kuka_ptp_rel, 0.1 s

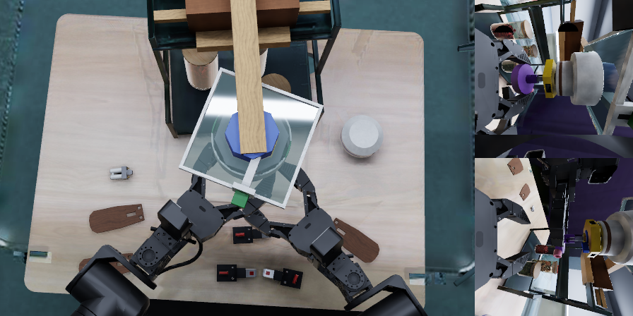R joints 19 -17 29 -90 -1 -18 13, 351 26 120, 68 70 -21, 72 -70 0, 79. L joints 19 33 -28 -107 14 -15 -3, 378 35 216, 79 -61 -9, -61 -79 0, 80. Camera 167 53 1206, 20 1 -98, 6 -100 0

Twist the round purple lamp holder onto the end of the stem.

R: GRIP(80.3)
L: PTP_REL {A1 0.11, A2 0.13, A3 0.07, A4 -0.42, A5 0.07, A6 0.31, A7 0.09}
L: GRIP(64.7)
